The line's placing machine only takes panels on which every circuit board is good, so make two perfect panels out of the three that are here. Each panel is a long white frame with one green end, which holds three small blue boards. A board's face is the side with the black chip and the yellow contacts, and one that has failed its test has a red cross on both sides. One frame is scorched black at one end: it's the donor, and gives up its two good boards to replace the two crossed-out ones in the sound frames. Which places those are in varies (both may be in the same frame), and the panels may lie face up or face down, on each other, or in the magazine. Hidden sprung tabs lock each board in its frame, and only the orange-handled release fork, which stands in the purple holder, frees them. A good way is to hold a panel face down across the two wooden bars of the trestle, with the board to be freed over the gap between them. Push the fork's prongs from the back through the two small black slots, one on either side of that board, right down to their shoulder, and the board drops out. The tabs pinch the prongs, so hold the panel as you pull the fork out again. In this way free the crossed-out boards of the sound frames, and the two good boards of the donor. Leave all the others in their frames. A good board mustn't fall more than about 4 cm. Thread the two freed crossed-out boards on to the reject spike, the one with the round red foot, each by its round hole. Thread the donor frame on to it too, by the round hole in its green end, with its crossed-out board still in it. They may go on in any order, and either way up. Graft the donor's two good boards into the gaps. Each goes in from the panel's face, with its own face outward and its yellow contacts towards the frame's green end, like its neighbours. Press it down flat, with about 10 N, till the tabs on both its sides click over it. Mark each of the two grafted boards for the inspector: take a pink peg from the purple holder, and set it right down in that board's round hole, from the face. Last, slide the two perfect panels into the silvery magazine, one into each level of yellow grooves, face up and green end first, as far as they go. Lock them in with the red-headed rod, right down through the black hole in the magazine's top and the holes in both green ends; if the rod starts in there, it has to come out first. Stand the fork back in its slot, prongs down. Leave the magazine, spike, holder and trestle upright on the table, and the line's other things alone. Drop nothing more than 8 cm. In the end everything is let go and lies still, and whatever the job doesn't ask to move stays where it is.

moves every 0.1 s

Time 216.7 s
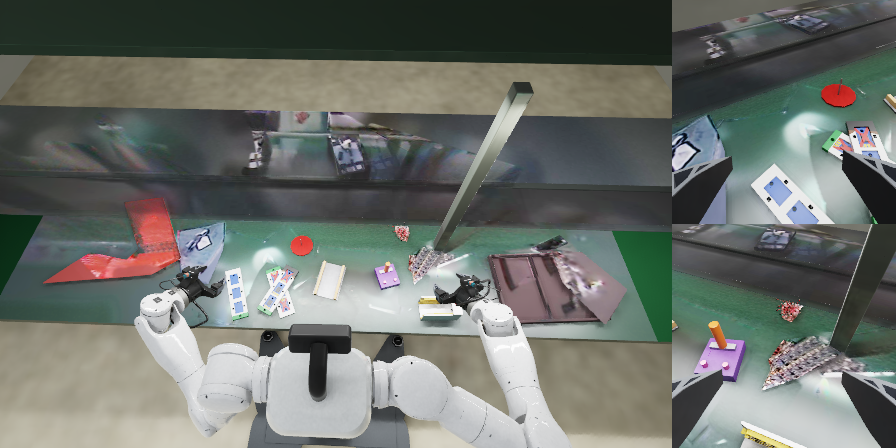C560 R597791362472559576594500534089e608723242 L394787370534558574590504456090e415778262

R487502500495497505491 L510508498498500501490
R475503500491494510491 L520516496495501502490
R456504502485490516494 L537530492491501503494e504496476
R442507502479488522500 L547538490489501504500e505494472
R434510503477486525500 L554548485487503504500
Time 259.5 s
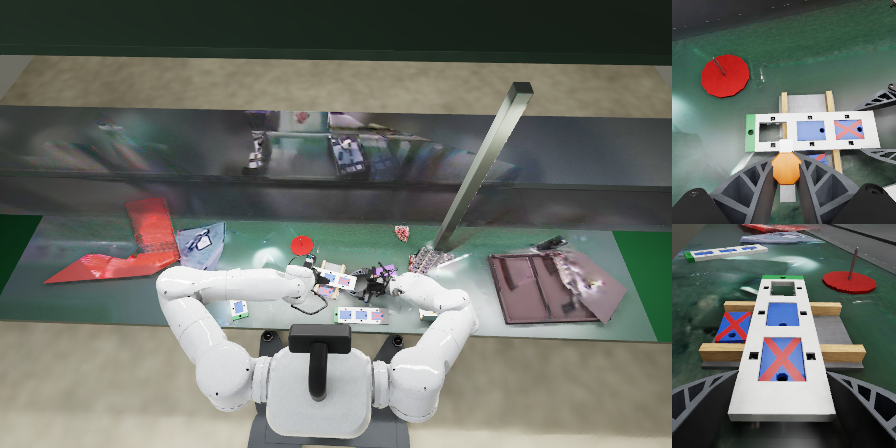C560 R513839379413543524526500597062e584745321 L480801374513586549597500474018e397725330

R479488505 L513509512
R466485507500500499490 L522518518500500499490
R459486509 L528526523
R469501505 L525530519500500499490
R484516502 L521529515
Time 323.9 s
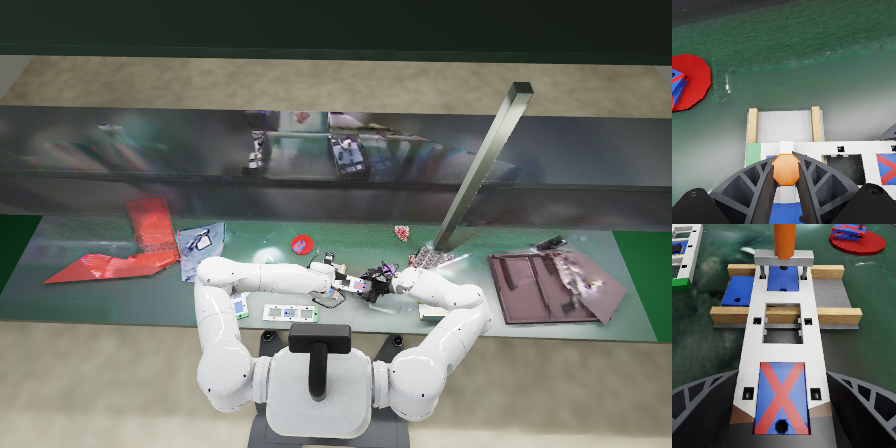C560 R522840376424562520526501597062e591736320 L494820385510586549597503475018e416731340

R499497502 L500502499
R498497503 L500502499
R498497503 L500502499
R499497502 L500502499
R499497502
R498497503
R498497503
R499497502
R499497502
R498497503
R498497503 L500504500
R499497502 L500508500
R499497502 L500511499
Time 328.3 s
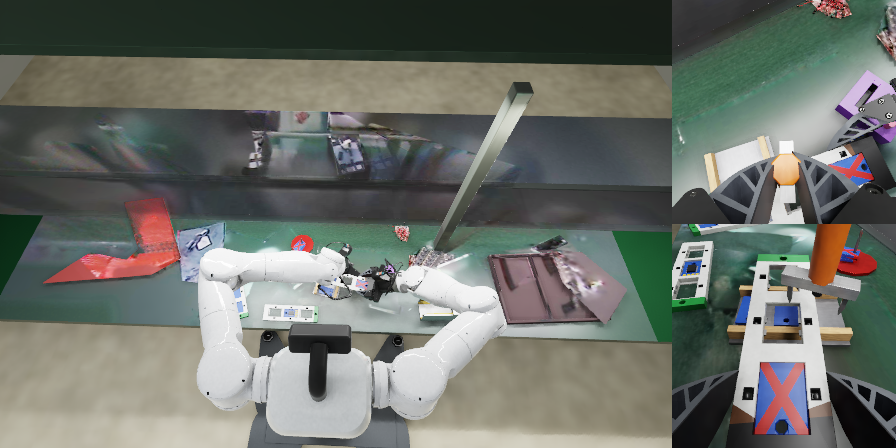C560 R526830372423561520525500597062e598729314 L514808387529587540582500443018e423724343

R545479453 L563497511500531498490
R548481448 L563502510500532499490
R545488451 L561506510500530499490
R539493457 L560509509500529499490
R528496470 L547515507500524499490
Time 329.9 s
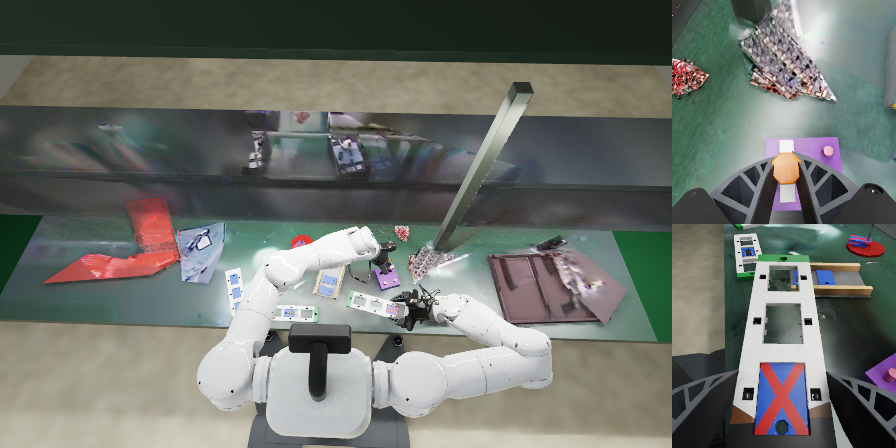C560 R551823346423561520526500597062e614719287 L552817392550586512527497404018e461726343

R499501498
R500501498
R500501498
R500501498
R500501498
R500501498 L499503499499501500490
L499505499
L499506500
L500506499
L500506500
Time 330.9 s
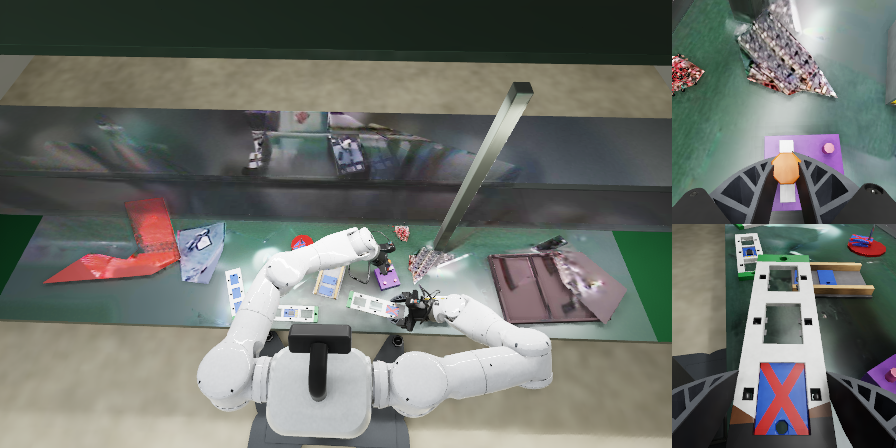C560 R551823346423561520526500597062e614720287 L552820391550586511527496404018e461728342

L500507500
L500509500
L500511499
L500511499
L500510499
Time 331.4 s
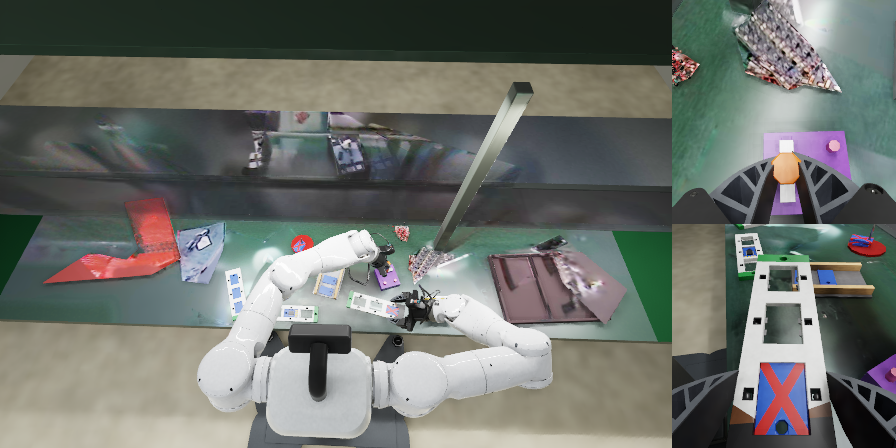C560 R551823346423561520526500597062e614720286 L552824392550586511527497404018e463731341

L500506499
L500502499
hold
hold
R488498505500505500490
R476497510500510500490
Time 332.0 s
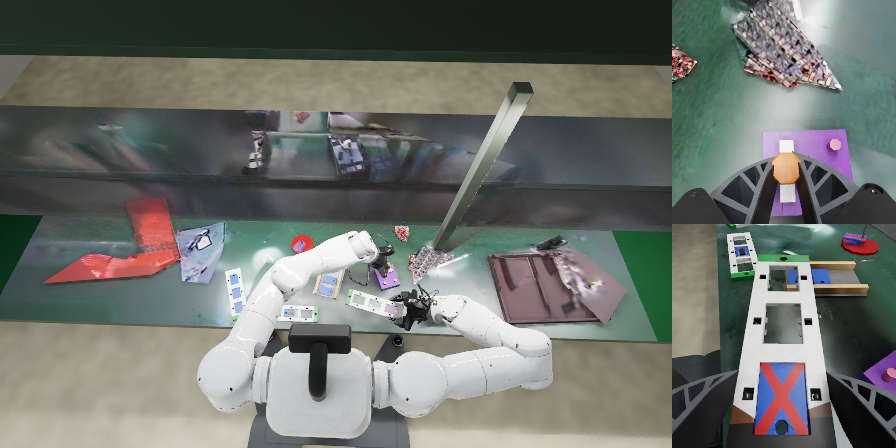C560 R548823347425561524531500595062e613720287 L552825391550586511527496404018e464731340

R456492517499517500490 L500500500500500500514
R443490523499523500490 L500500500500500500510
R432487523499523501490 L500488500500500500506
R431490522498524500490 L500477500
R428491523499523500490 L493465505501500498500
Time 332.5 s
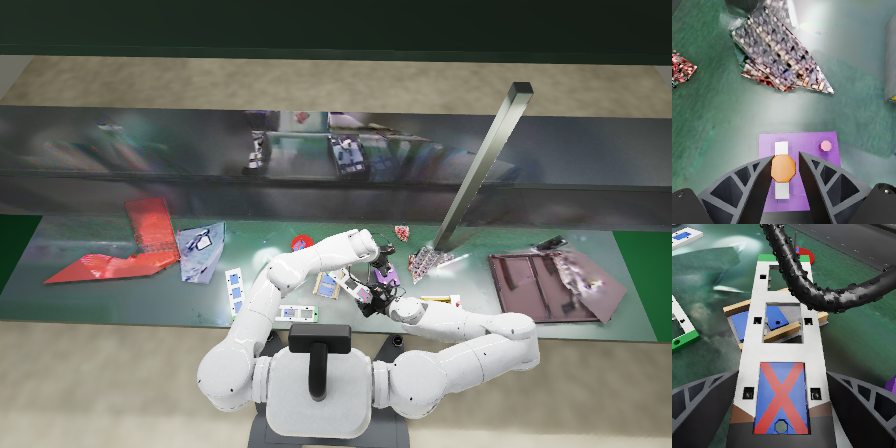C560 R525820360443563552567500574062e610723297 L552822390550586510526496404027e462729342

R426492521499523501490 L485461506501500497500
R426494522499523501490 L466464509502501494500
R425495522499523501490 L453468511502501491500
R426497525500524500490 L438472513502501490500
R425498526500524500490 L434472512502502488500e425488493
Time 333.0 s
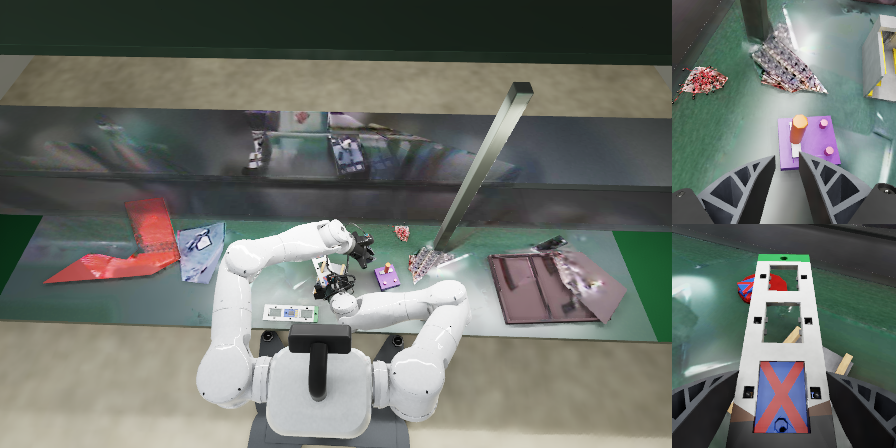C560 R493818374474565571594499534062e581742326 L536805392562578510522495403027e436718346

R427500525499524501490 L429475512502501488500e428492486
R429501526499525501490 L429476512502500488500
R441505521500521500490 L429478512502501489500
R451509517500517500490 L428480512502501488500
R473515510500510500490 L428483512502501488500
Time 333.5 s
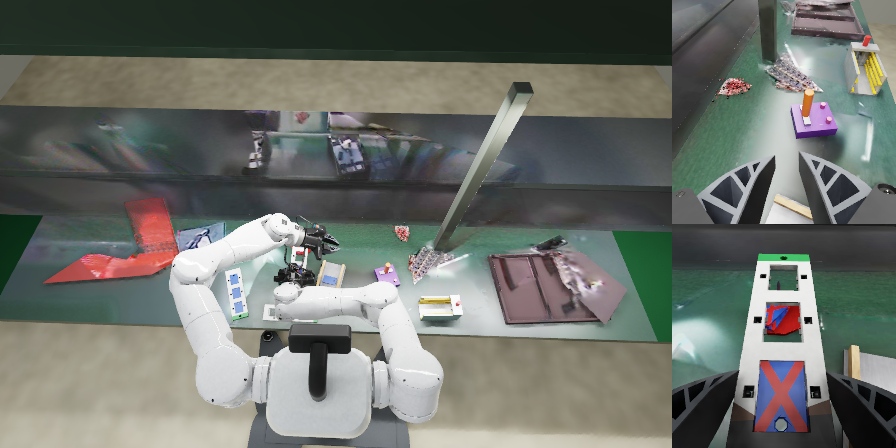C560 R461822386505566575600500493062e534755329 L499792397580559508514494401027e404715337

R488516504500504500490 L428487512501501489500
R499511502 L436491510501500490500
R499503500 L444493509501500491500
R498499500 L461495506501500494500
R498499500 L473498506501499496500
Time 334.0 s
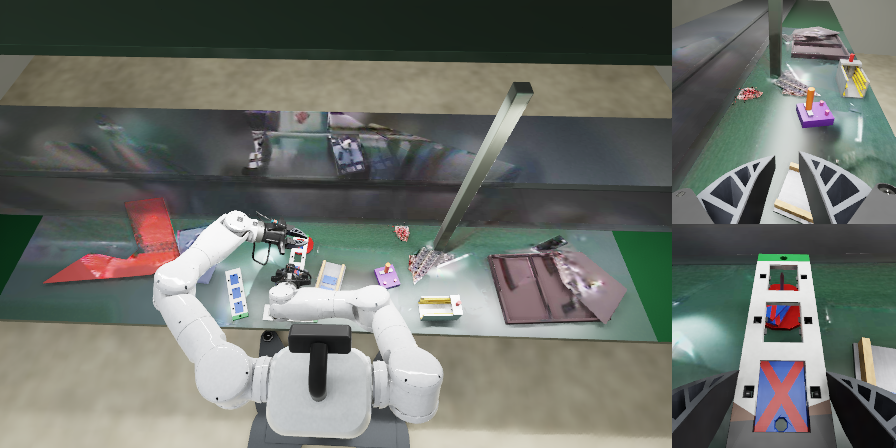C560 R460826387507566574600499491062e529756327 L473787401588546507511494401027e395718330

L488498502
L495500502
hold
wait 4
R500504501
R499508501
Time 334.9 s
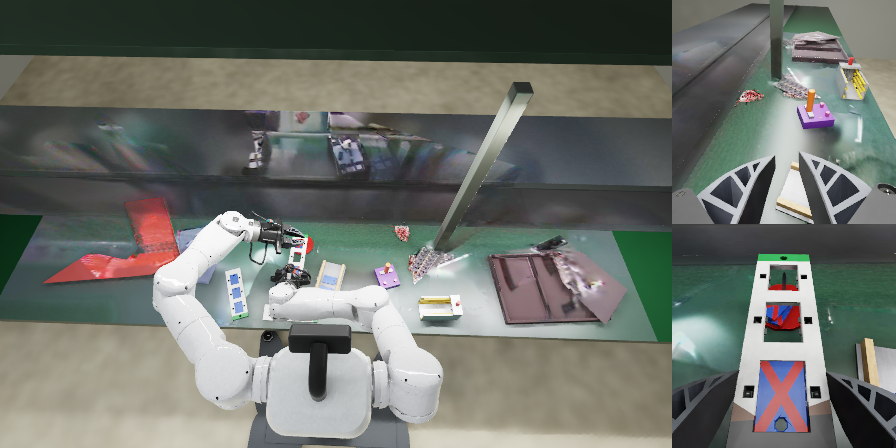C560 R459827387507566575600499491062e528756327 L471787402589545507511494401027e395719330

R500510500
R500508499
R501507499
R500506500
R500508500
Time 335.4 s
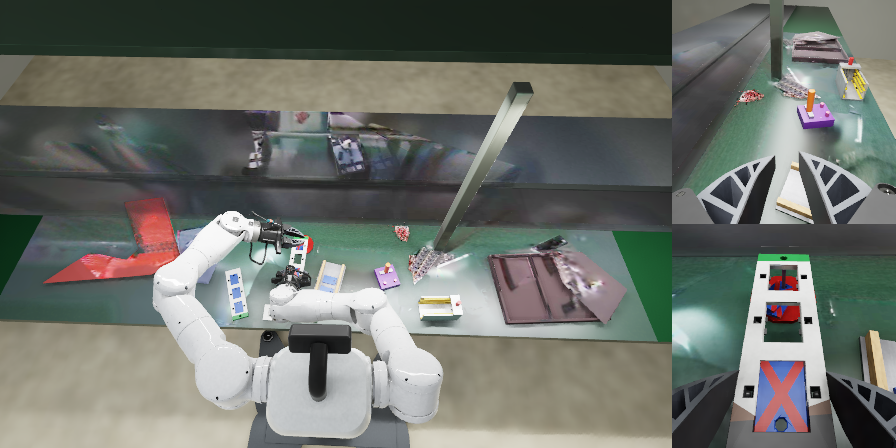C560 R459830387507566575600499491062e527758325 L471787402589545507511494401027e395719330

R500509500
R500513499502501500490
R500516500503501500490
R501517499504500500490
R502514500505500499490
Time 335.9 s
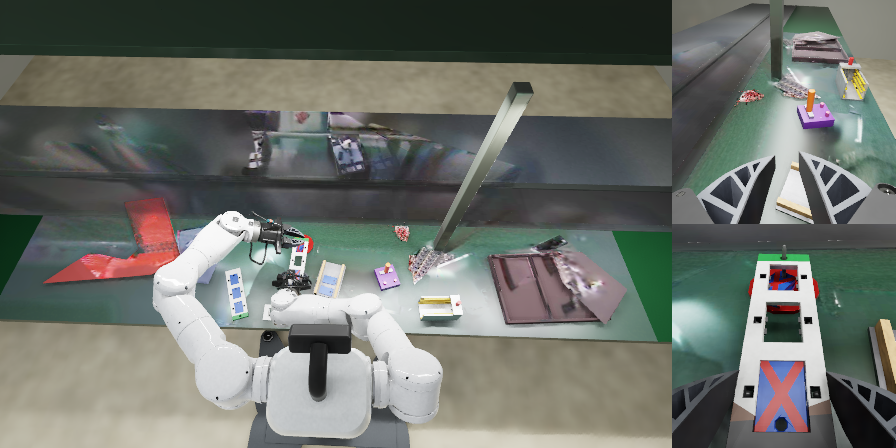C560 R459836387507563577600500490062e524760322 L471787402589545507511494401027e395719330

R501512499504500499490
R500510499
R500505500
R501502500
hold
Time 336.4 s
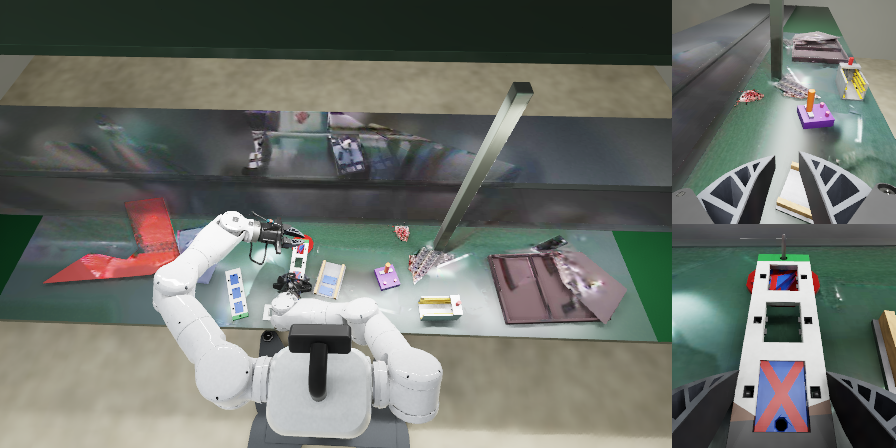C560 R459840387508560580600500491062e521762319 L471787402589545507511494401027e395719330

hold
hold
R500500500501500500516
R500500500501500500516
R500500499500500500512
hold
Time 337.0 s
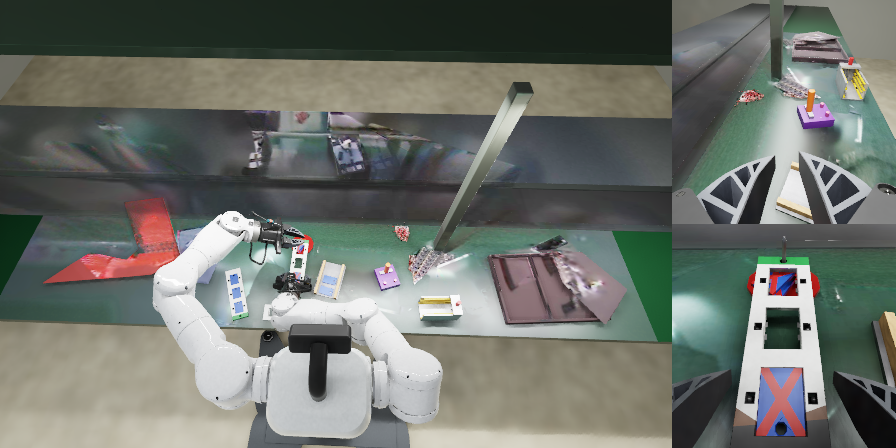C560 R459840387508559580600500491076e521762319 L471787402589545507511494401027e395719330

hold
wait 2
R501489501
R501478501
R506474499498489497500
R513477494496478494500
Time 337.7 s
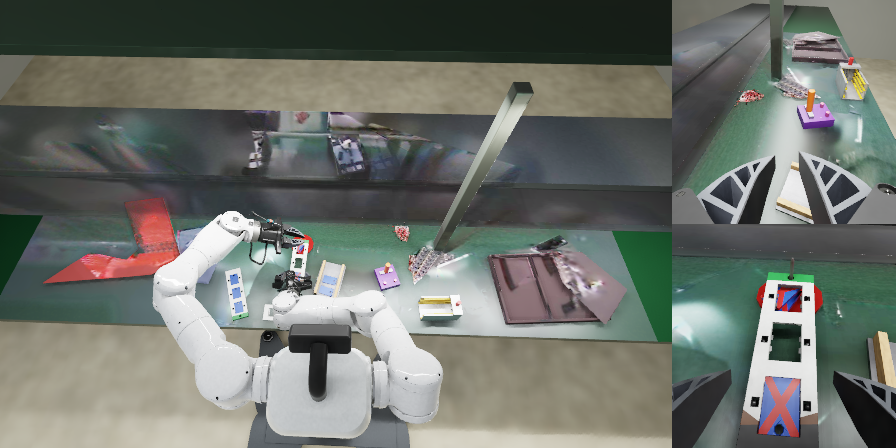C560 R459833386504561580600498497076e527759324 L471787402589545507511494401027e395719330

R525483492495470490468
R527489489493464488468
R533492488490463487480
R536493488488464486500
R536494488485467484500
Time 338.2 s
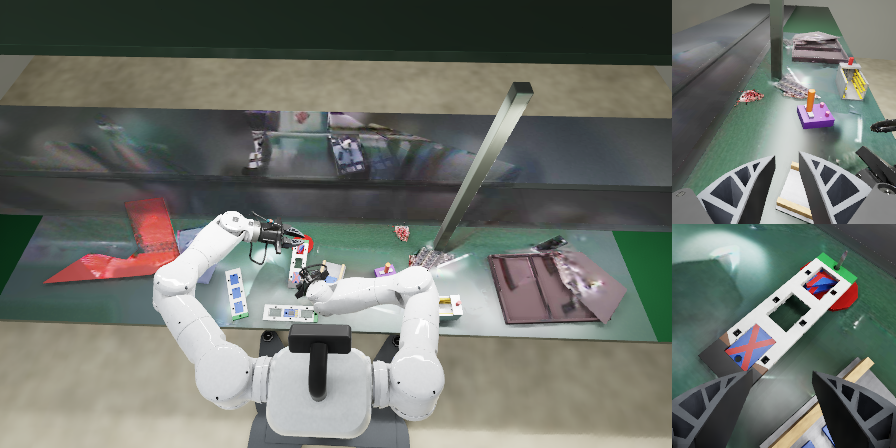C560 R472828380471575559579484559045e559741336 L471787402589545507511494401027e395719330

R537496489482470482500
R536497490479474481500
R537499492478477479500
R530505494481481481500
R525511496484485483500
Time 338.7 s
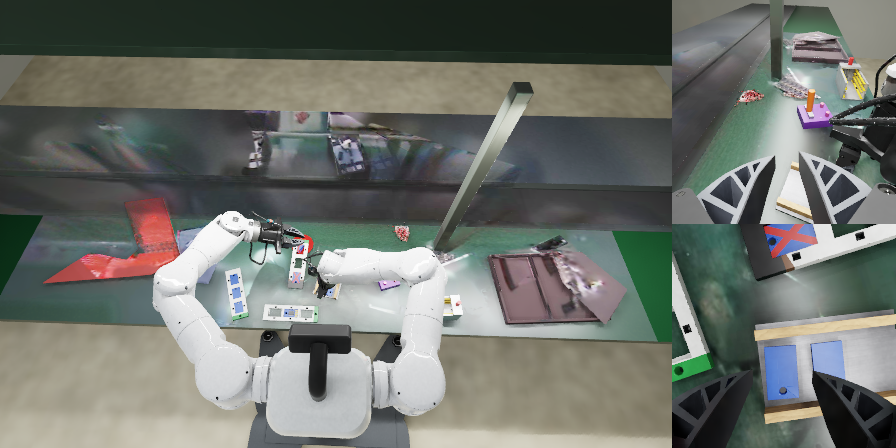C560 R491830371485599508535498594045e558720341 L471787402589545507511494401027e395719330

R515516498491492489500
R505516504499498496500e479499503
R501511500e488498501
R502503500
hold
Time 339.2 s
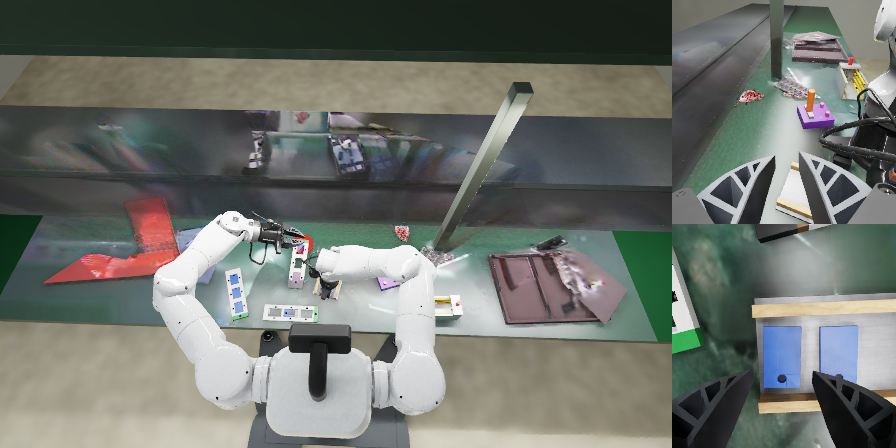C560 R493835371492600503531500595045e551718343 L471787402589545507511494401027e395719330

hold
hold
R499505501
R500510501
R501515499
R500517498e488507500
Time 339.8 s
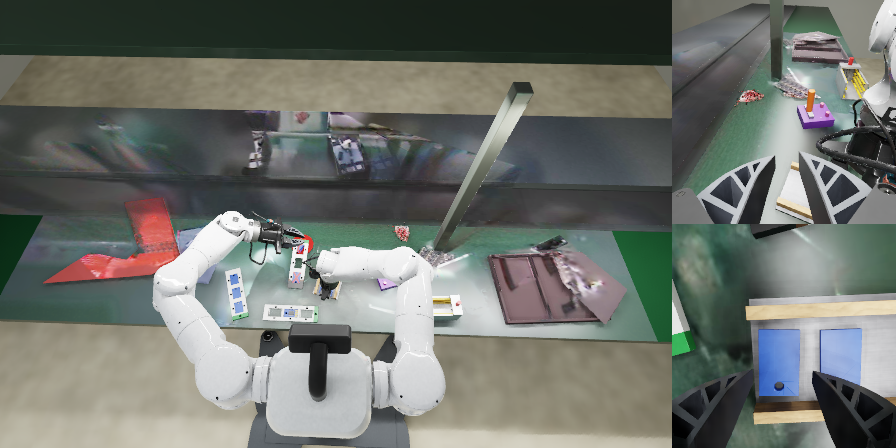C560 R493839371491600503531500595045e549721342 L471787402589545507511494401027e395719330

R500515498e488505500
R501512499
R501508500
R500505499
R500502499500500499472
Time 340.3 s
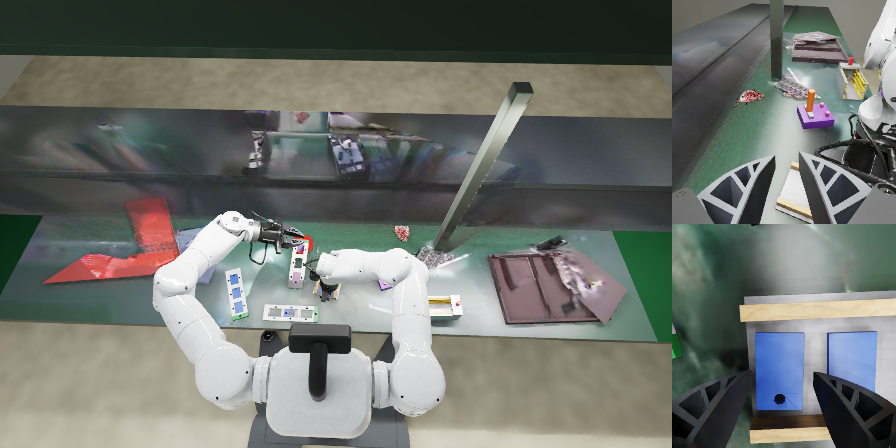C560 R493843371492600503531500595039e546722342 L471787402589545507511494401027e395719330

R500501499499499499472
R500501499499500500485
R501501500500500500487
R501501500500500500487
R501501499500500500487
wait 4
R500489500 L505502489501502493500
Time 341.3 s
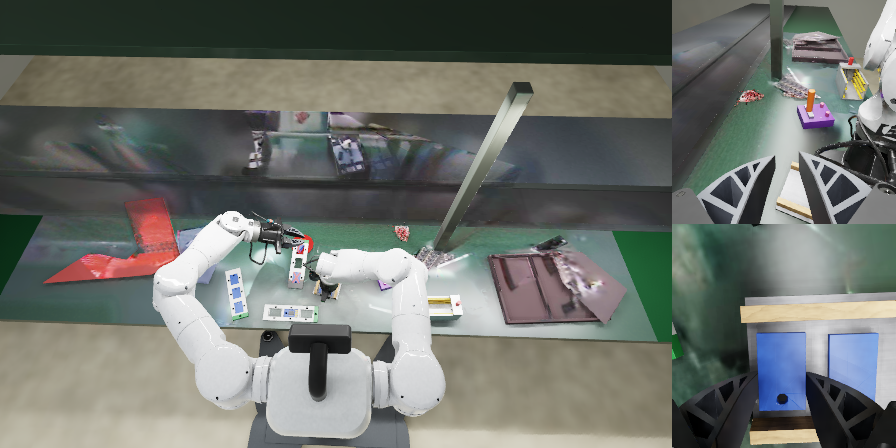C560 R493842371492600502530500595031e548722342 L471786401590543507510495401027e395721329

R500477501500500501490 L510504478502503485500
R499463506503498517490 L516517460502505475500
R501457507505496531490 L522523448503507468500
R509458507505496537490 L525532450501507473500
R507461506506496539490 L528530460500505478500
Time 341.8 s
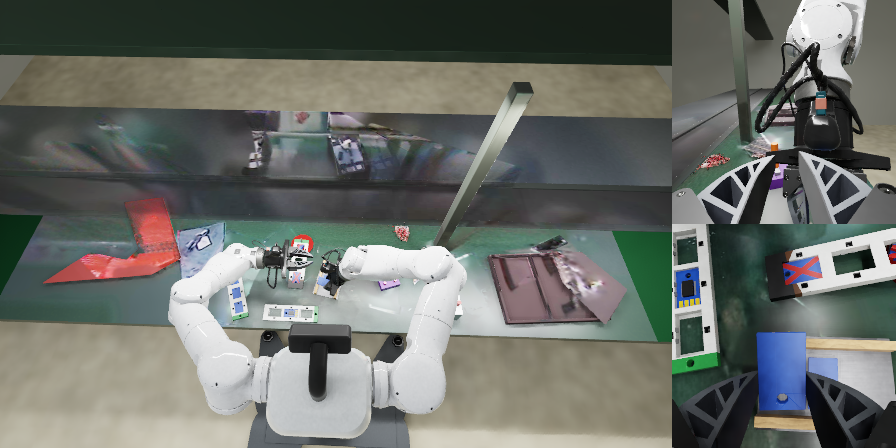C560 R492823373448585508522504598031e570714337 L480792382600498498498500400027e398739326

R510464506506496539490 L526516478500503487500
R509465506505496540490 L523509490499501496500
R510468508505497539490 L512499500
R510468510506496539490 L505499499
R509474509505497534490 Le499505496
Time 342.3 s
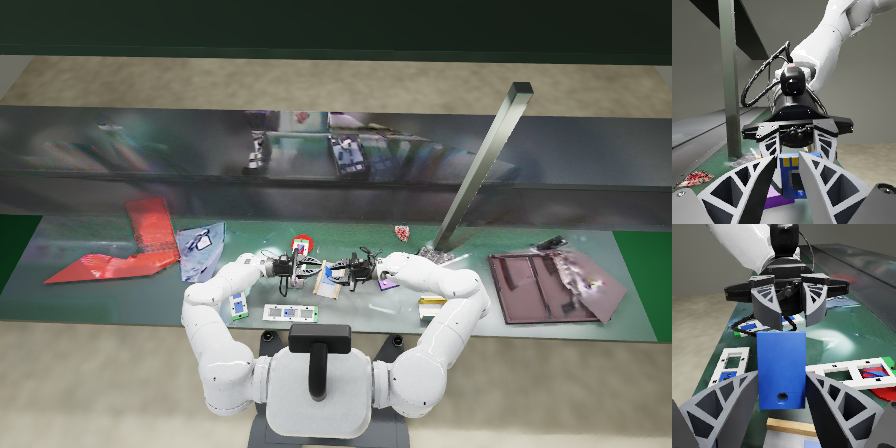C560 R494804375404527506508505600031e587727327 L487796378600491496496499400027e404746326

R507479510505498528490 Le499505495
R503485507504498520490
R501491506503499513490
R500495504501500506490
R500499502e500507496
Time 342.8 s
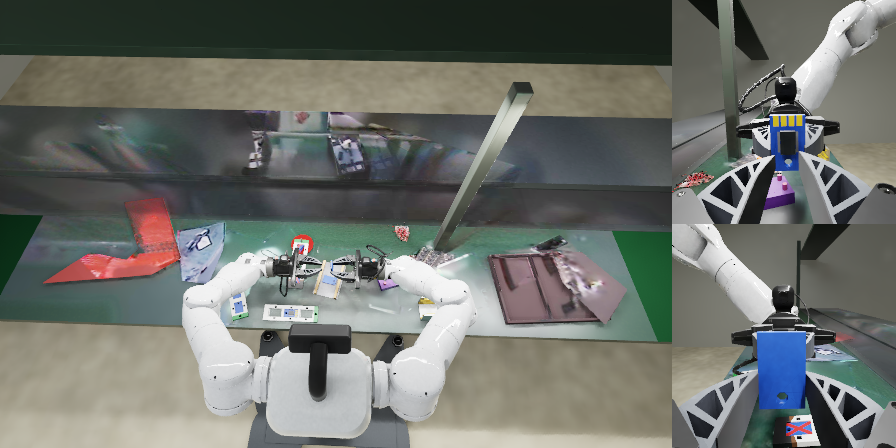C560 R496798377400500504504502600031e583740325 L487795378600491497497499400027e404748325

Re502504497
hold
hold
hold
L506499499
L511498499
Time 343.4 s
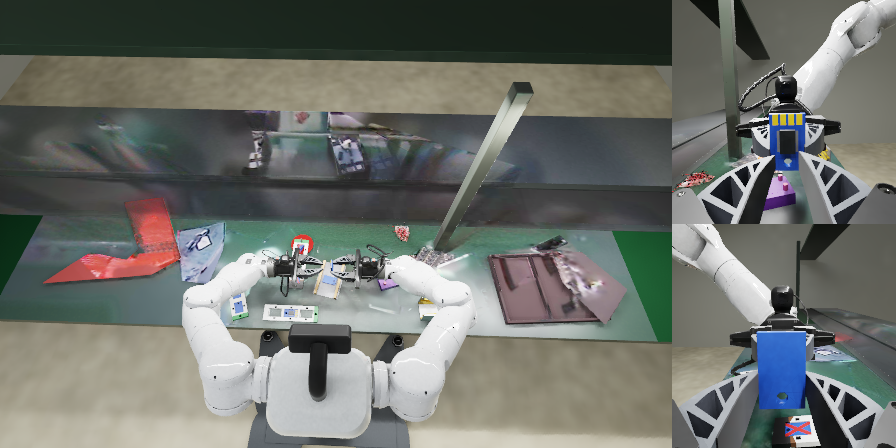C560 R496798378400500505505502600031e584741324 L489796378600491497497499400027e404748325

L515497498
L518497499
L516497499
L512497499
L507498500e503505498
